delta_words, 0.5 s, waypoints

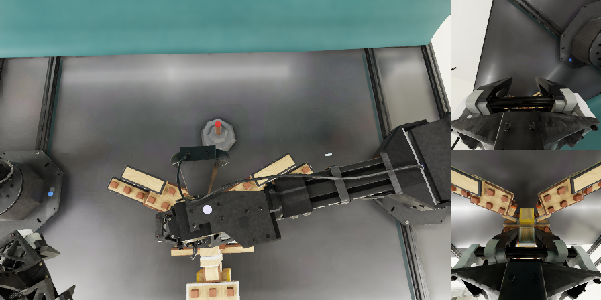R -22 567 22, 6 100 1, 100 -6 4, 30. L -286 555 -56, -2 100 2, -55 -3 84, 60. Camera 704, 1 96 29, 100 -1 0

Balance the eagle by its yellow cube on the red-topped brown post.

R right 1 up 69 away 49 tipnear 1 tipleft 3 close 30 L right 0 open 1
